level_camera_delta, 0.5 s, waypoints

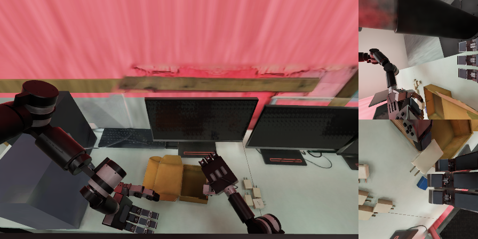R 151 800 360, 28 95 13, -20 19 -96, 23, tips -113 -67 129, -108 -110 129, -71 -111 124, -49 -130 117. L -99 727 205, 99 -1 -12, -6 84 -54, 114, tips -111 42 144, -161 175 129, -136 197 129, -109 215 122. Base. Camera 883, 0 73 69, 100 0 0

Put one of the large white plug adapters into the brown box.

R420520536526497495499m500500500r500500500 L500500500500500500500t499500500i500500500m500500500r500500500 B500500501
